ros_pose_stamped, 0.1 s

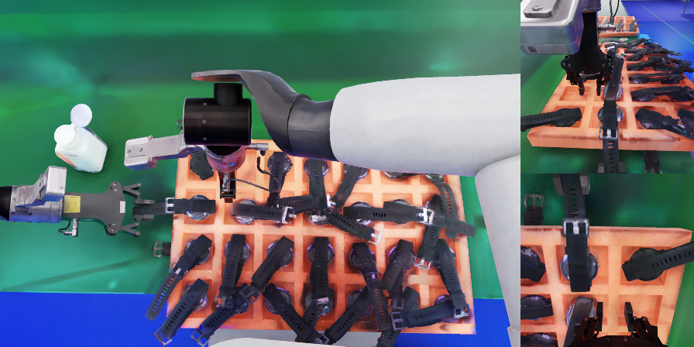R 365 119 76, 0 8 -100, 100 1 0, 28. L 318 269 53, 6 -88 -47, -100 -7 1, 19. Camera 132 11 866, 30 7 -95, 2 -100 -6
right_pose: {position: {x: 0.3649, y: 0.1191, z: 0.0757}, orientation: {x: -0.704, y: -0.709, z: -0.028, w: 0.027}}
right_gripper: {position: 0.0276}
left_pose: {position: {x: 0.3180, y: 0.2691, z: 0.0532}, orientation: {x: 0.629, y: -0.582, z: 0.376, w: 0.352}}
left_gripper: {position: 0.0188}

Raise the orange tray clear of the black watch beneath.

right_pose: {position: {x: 0.3647, y: 0.1191, z: 0.0757}, orientation: {x: -0.704, y: -0.709, z: -0.028, w: 0.028}}
right_gripper: {position: 0.0281}
left_pose: {position: {x: 0.3223, y: 0.2739, z: 0.0556}, orientation: {x: 0.631, y: -0.603, z: 0.353, w: 0.339}}
left_gripper: {position: 0.0000}
